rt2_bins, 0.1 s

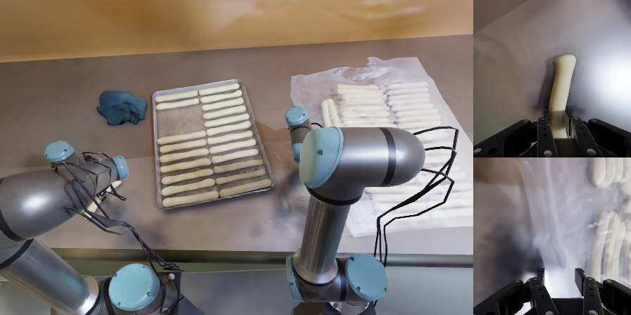R 492 -306 24, -3 -40 -92, -4 -92 40, 50. L 378 574 21, 0 0 -100, -50 -86 0, 26. Camera -162 19 1040, 56 0 -83, -4 -100 -3

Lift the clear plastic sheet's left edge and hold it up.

0 128 125 130 114 128 128 111 128 128 128 128 128 128 179
